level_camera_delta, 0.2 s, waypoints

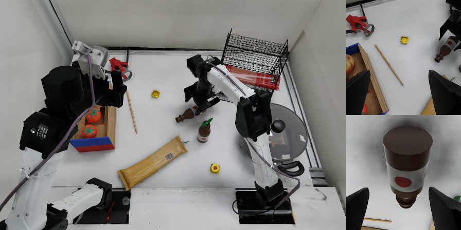R 97 890 547, -3 100 2, 51 3 -86, 75. L -173 545 409, 30 34 89, 95 -1 -32, 74. Camera 951, 1 87 49, 100 -1 0

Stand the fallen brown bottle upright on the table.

R504466493498500498501 L500500500500500500501
